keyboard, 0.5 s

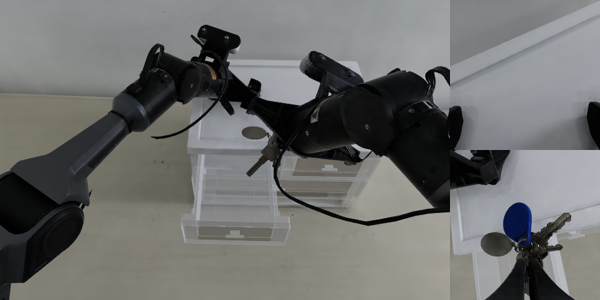R 87 410 341, -28 82 51, 88 43 -22, 2. L 16 473 539, 41 63 66, 85 0 -53, 99. Camera 716, 0 79 61, 100 0 0

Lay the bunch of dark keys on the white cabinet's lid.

R> d41 f2 w37 k1 e3 j2 x2
